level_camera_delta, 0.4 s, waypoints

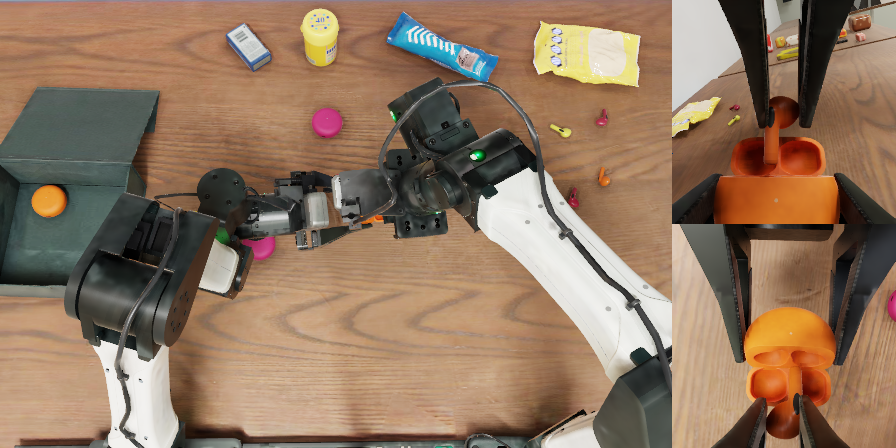R 69 747 288, -33 92 20, -12 -25 96, 15. L 37 779 295, 99 0 11, 10 25 -96, 49. Camera 906, 1 94 33, 100 -1 0

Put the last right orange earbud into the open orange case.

R493505496500499500495 L500500500500500500489
